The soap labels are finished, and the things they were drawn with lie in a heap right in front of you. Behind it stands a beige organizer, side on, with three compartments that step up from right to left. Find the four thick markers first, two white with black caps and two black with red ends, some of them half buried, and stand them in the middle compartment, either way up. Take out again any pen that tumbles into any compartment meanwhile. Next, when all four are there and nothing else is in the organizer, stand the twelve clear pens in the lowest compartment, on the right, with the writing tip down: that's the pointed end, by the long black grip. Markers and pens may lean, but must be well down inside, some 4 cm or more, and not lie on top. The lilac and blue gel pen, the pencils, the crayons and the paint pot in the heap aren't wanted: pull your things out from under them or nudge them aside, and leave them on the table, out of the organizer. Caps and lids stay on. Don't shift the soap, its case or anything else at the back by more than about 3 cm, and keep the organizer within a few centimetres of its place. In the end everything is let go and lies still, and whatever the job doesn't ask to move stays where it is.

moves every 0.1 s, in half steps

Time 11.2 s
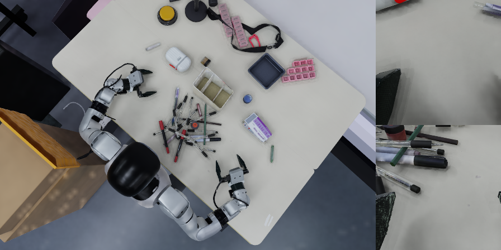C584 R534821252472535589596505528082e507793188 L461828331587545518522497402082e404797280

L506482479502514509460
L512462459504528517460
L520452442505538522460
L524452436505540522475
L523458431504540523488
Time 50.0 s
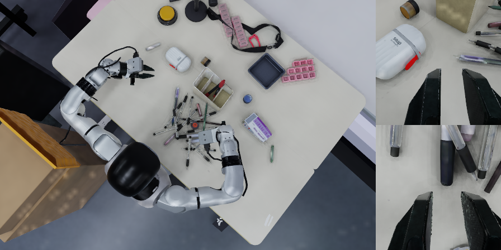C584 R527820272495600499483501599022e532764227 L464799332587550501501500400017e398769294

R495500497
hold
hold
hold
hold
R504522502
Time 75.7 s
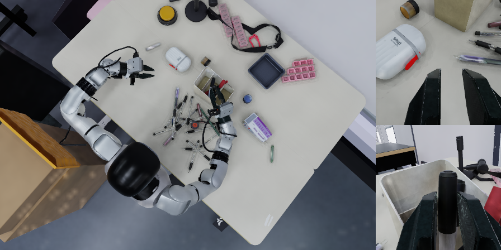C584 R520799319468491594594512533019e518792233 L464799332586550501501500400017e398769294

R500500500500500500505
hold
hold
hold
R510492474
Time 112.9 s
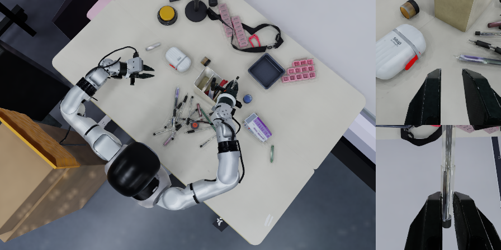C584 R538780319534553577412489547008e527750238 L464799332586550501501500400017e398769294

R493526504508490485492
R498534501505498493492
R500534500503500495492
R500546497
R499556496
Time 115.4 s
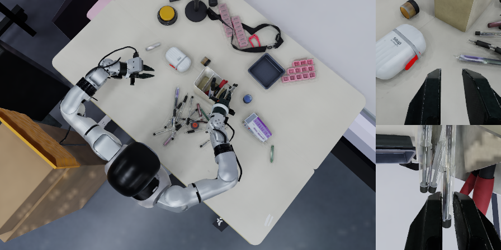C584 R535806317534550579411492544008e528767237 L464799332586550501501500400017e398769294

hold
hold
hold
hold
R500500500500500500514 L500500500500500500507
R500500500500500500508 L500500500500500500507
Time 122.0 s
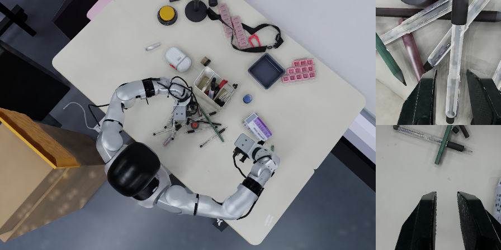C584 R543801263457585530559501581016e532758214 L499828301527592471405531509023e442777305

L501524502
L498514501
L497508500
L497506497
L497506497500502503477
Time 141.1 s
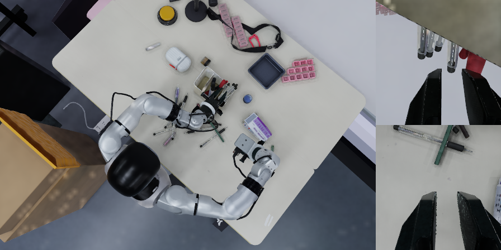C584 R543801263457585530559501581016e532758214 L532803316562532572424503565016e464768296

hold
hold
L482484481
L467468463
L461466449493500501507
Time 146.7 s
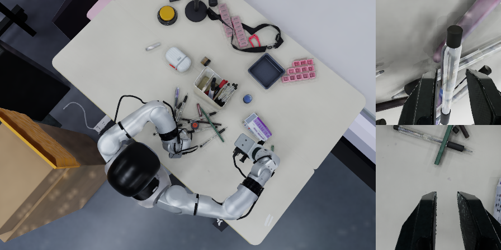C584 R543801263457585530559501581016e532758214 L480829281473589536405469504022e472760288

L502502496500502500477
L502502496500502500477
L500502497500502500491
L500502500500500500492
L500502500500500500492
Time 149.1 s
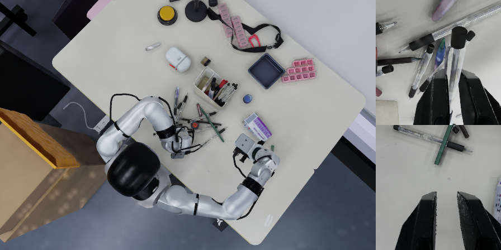C584 R543801263457585530559501581016e532758214 L484815280477592532403477498009e469750290

L552478488486464470492
L552476491484464469492
L552474493484464469492
L553472498484464469492
L554470499486464470492
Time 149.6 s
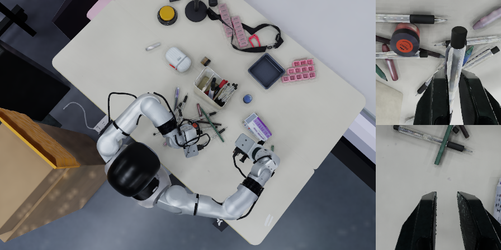C584 R543801263457585530559501581016e532758214 L494809278491598517404496474009e467750292

L555468504486464470492
L554468505484464469492
L553466511484464469492
L551464512484464469492
L551464515487464469492
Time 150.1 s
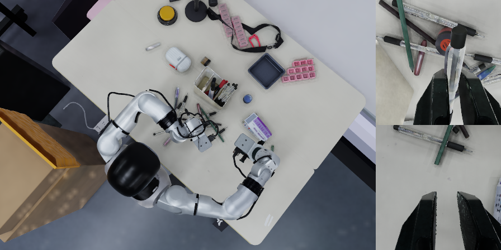C584 R543801263457585530559501581016e532758214 L505802280510599507415512449009e466751294

L550464516487462469492
L551462520484462469492
L549462522484462469492
L547460526486464467492
L546460530489462468492e497504503
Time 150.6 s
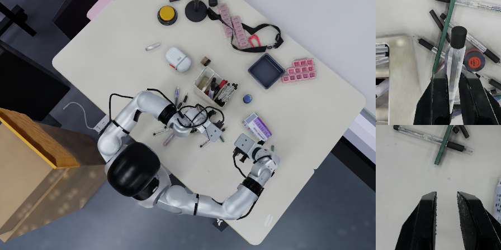C584 R543801263457585530559501581016e532758214 L514795285530595502436522426009e465754296

L546460530489464468492e498504501
L540464529484462472492
L538464531486462470492
L537466532486464470492
L536464537489462471492
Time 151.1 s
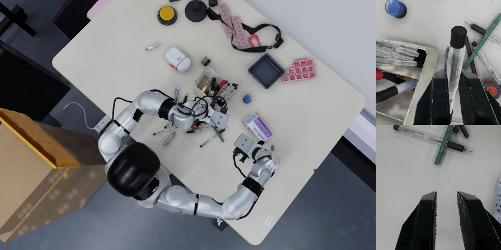C584 R543801263457585530559501581016e532758214 L523788292549587504464525410009e465757296

L535464539489462471492
L528468531484464472492
L529470528484466472492
L526474531484466472492
L524474532485464473492
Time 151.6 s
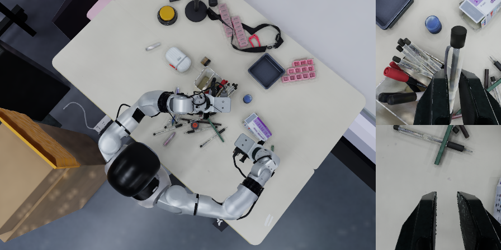C584 R543801263457585530559501581016e532758214 L529783300564576512496519402009e466761296

L521474535485464473492
L520476533485464473492
L518478537485464473492
L516480538487462475492
L514482543490460475492
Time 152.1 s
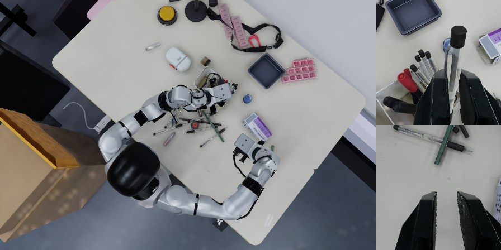C584 R543801263457585530559501581016e532758214 L532780307572565523526505403009e468767293

L512484539488460476492e502520493
L509488542488460476492e499520496
L510492531486462477492
L508508525486466483492
L506518523488470489492
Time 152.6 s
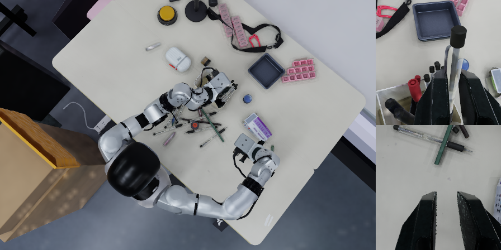C584 R543801263457585530559501581016e532758214 L534781315572559538553490416009e468772290

L503530513495482494492
L501534502502492496492
L499542493506498498492
L503540485507502496492
L504526486507504496492
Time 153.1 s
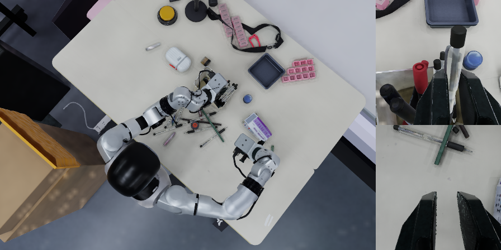C584 R543801263457585530559501581016e532758214 L532793317569560541559487420009e466780289

L505518488507504496492
L505516488507504496492
L504520489506502498492
L504514489506502498492
L505510491505502496492
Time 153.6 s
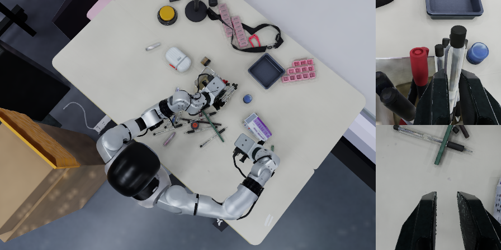C584 R543801263457585530559501581016e532758214 L532799316569560541559487420009e464785288

L507506489505504496492
L507504489505504496492
L505504491506504498492
L505506491506504498492
L505502491506502498492
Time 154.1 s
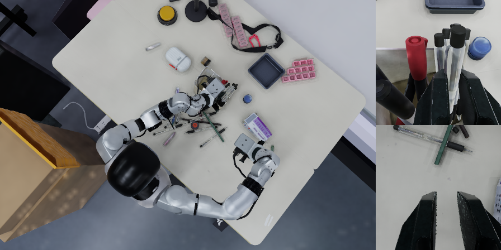C584 R543801263457585530559501581016e532758214 L531803315569559541559487420009e463787287

L506496492506502498492
L506490492505502496492
L507490489505504496492
L507490489505504496492
L508490491503504497492
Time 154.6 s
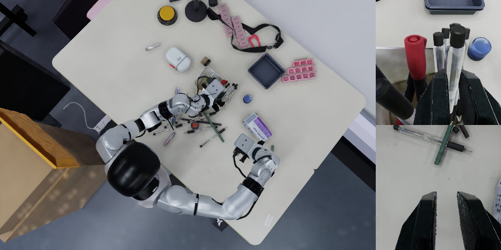C584 R543801263457585530559501581016e532758214 L532803315570558542559487420009e462788287

L505494493
L502496496
L503496497
hold
hold
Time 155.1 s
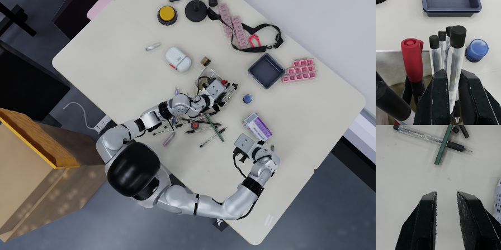C584 R543801263457585530559501581016e532758214 L532802315570557542558488419009e462788287

hold
hold
R500500500500500500507 L500500500501500502514
R498500501500500500507 L500500500500500500508
hold
hold
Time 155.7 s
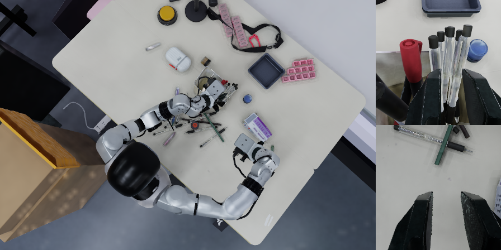C584 R543801263457585530559501581022e532758214 L532802314570557542558488419016e462788287

hold
hold
hold
L481482490
L463462481
R488500502499484496500 L447452474500504500500
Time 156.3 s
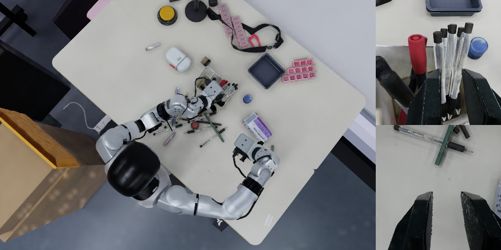C584 R543801263457585530558501581022e532758214 L528798313570558543559489420016e462789286

R477502506501468492500 L441450476
R468502508501456486500 L430466493504518499500
R466504510501456486500 L423480507507532496500e438514554
R474502506500468490500 L439492511509528498500
R475504508501472492500 L448496499505532496500
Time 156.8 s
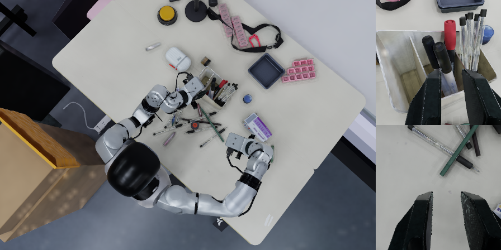C584 R537801265456588520535497594022e532758216 L513792315575555536548492413016e453791292

R475504508501472492500e499484511 L446500495502534496500
R471504509502468490500e499482514 L431502513504530499500
R467506507501468492500 L434502508503530497500
R463510505501470494500 L429504517505526496500e372476533
R465506511501468492500 L428504526505522496500e363464523
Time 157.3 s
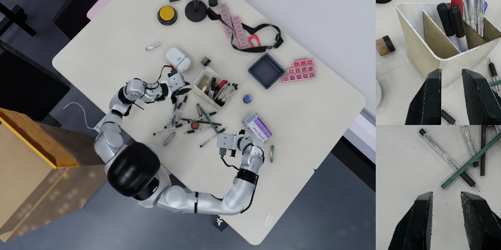C584 R530802267458590511513494599022e532756218 L497794318581555522529495404016e431789300

R466506512501468489500 L434502521505524493500
R465506514501468489500 L440500521502524490500
R463506512502470490500 L436500530504520492500
R462506513502470490500 L433496538506518492500
R460508515502468490500e496482524 L429496543506514492500
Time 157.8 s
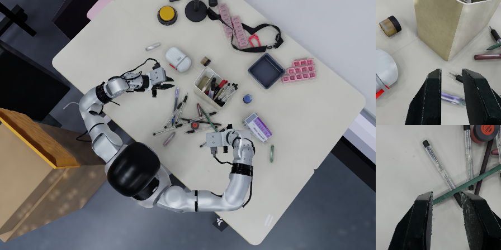C584 R522803270463593503490493599022e532755222 L482798323584554507512494401016e408781298

R460508515503468487500e493480526 L426496546509514492500
R458510512501470489500 L426496546509514492500
R455514509500470490500 L423498548511512494500
R456512513501470489500 L423500548510512497500
R448512519504466486500 L447496536509506498500
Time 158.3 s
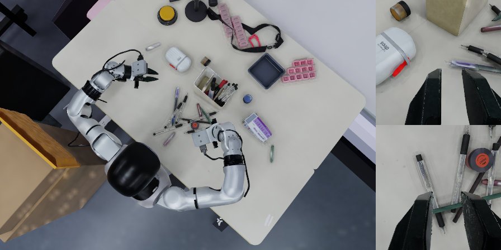C584 R512804273470595496466493594022e531753229 L467800330586551499500497400016e401778294

R437514524504462483500 L471492524507500499500
R431516526506458482500 L486492514
R431518526506460482500 L489492512
R454512517505474488500 L489492512
R454514520505476488500e475490544 L490492510
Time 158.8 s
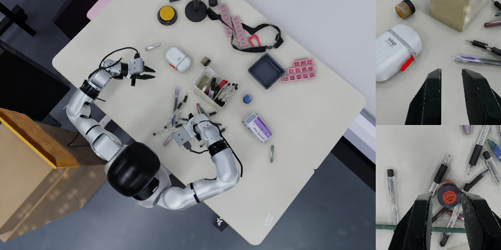C584 R498807278482598493441495580022e526753240 L465800331586550499500499400016e400777293

R445518525506472485500e467490554 L494494508
R447518521504472486500 L495498507
R454520520507478486500 L497498503
R454520523508478485500
R449522524508478485500
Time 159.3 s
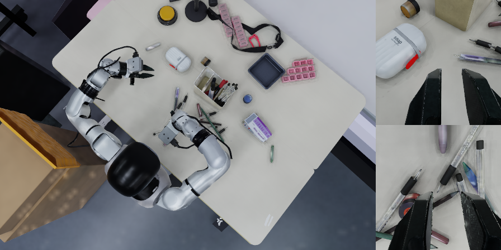C584 R485812282492599493424498565022e519753250 L464799332586550501501500400016e400777293

R471514519507486489500
R481516518508490491500
R484518516511492491500
R483518514511492491500
R489516512511492491500
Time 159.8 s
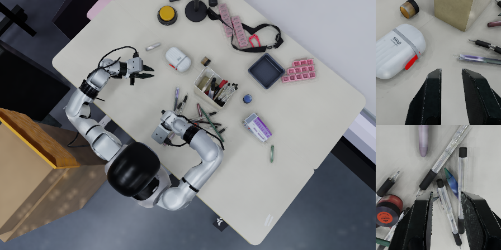C584 R479815284498600498420500559022e514754255 L464799332586551500501500400016e400777293

R489514509506492492500
R489512509506494492500
R490510510506494495500
R492510512508494494500
R492510509506494495500
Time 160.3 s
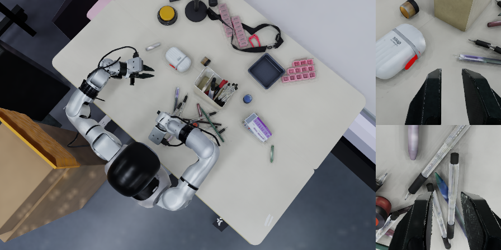C584 R476818285502600501416501555022e511755257 L464799332586551500501500400016e400777293

R496506508505496496500
R501502507
R502502506
R501502504
R501500504
R501500504
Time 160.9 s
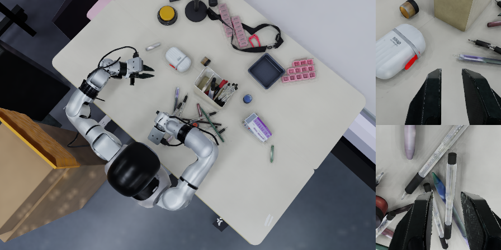C584 R476818286503600503416501554022e510756258 L464799332586550500501500400016e400777293

hold
R499522506
R495546507
R497556505
R502552506
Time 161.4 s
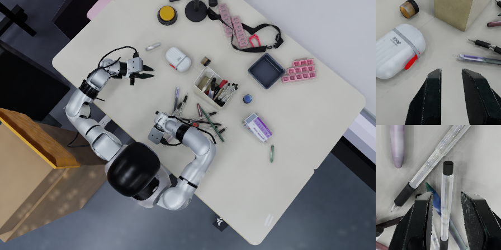C584 R475826286503600503416501554022e508760259 L464799332586550500501500400016e400777293

R505540503
R504532502
R502518499
R502510499
R499504498
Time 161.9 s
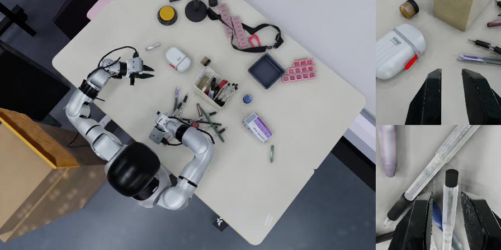C584 R476830287503600504416501554022e507763260 L464799332586550500501500400016e400777293

hold
R499502498499502498477
R500502497499502498477
R500502497498502501490
R500500497498500501492
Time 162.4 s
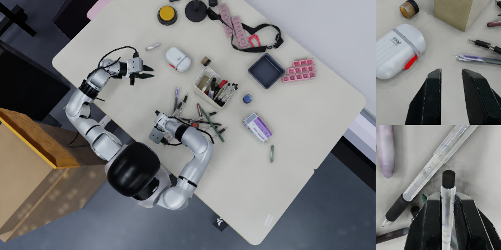C584 R476831287504600504416501554009e507763260 L464799332586550500501500400016e400777293

R500500497498500501492
R500500497498500501492
R499484498
R499466498
R494436499
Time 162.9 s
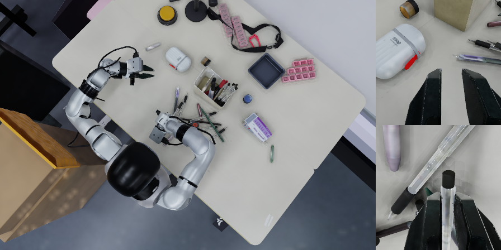C584 R477827287504600504416501555009e508761259 L464799332586550500501500400016e400777293

R494416499
R493440498
R492470496
R492492496
R496494501
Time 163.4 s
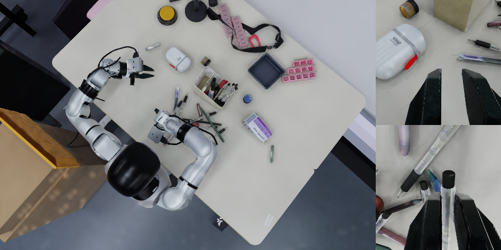C584 R476819287503600503416501555009e509756258 L464799332586550500501500400016e400777293

R497494503
R497494503
R497494503
R498496501
hold
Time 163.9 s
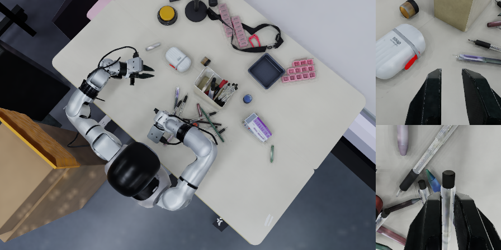C584 R476818287502600503416500555009e510755258 L464799332586550500501500400016e400777293

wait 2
R510468490501506504492
R518434478500510510492
R509426480501520520492
R493436488500524528492
R492444499498530533492
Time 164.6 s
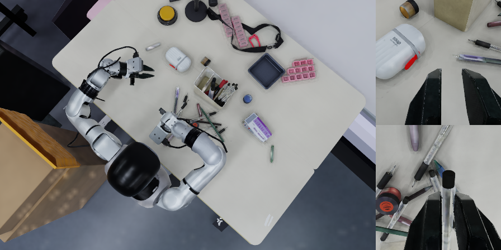C584 R478806285492600505425490565009e517750252 L464799332586550500501500400016e400777293

R496444508500532534492
R499448511500532534492
R504448515501534536492
R509450521501534536492
R512450524502534534492
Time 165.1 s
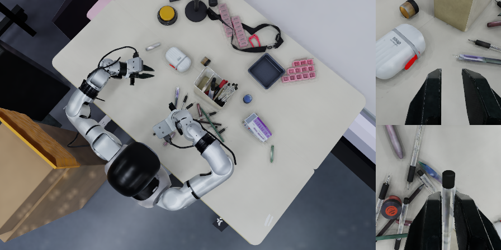C584 R480794287469595510448475582009e522749245 L464799332586550500501500400016e400777293

R515452527502534534492
R517452527502534534492
R521454529501534536492
R524456532501534536492
R528458534502536534492
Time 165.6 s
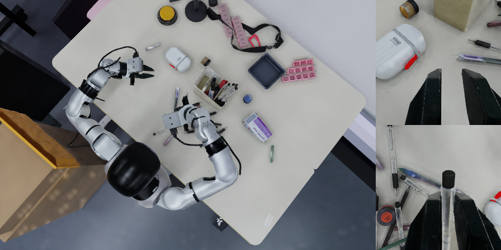C584 R485785293451585521478465591009e526750240 L464799332586550500501500400016e400777293

R531458534502536534492
R535460533502536534492e511520488
R537462535504534536492e510522490
R541462534502534534492
R541462534504534533492
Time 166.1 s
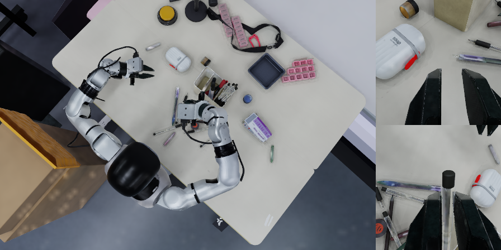C584 R492778299440572535508463592009e528753238 L464799332586550500501500400016e400777293

R544468534502536534492
R545472533502536534492
R548472530502536534492
R550474529502536534492
R550478529504536536492
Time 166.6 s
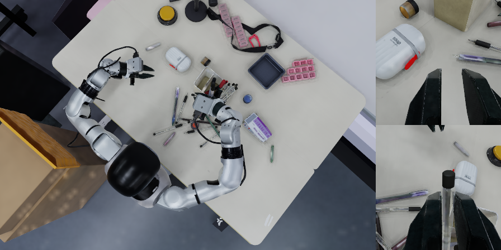C584 R503773306436555554544469584009e529756236 L464799332586550500501500400016e400777293

R550480529502534534492
R552482525502534534492
R553484523502536534492
R551490520502534534492
R552490519504536533492
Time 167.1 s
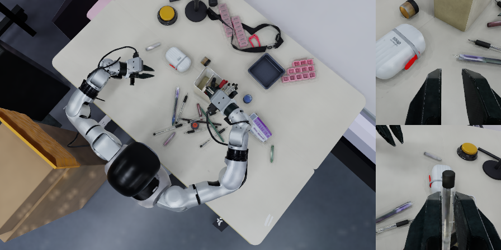C584 R514771312441539571571483568009e530759234 L464799332586550500501500400016e400777293

R552492516504536533492
R551494515502534534492
R551496512502534534492
R550498510502534534492
R545502507504534533492
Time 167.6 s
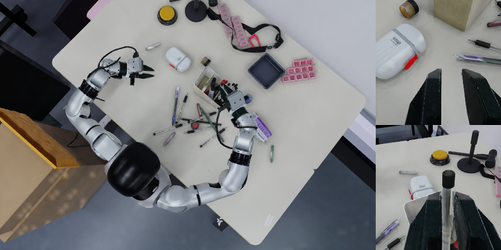C584 R526772314455525586589502546009e530764232 L464799332586550500501500400016e400777293

R546502506504534533492
R534524500504524523492
R518542500503512513492
R506546498504504505492
R499538498
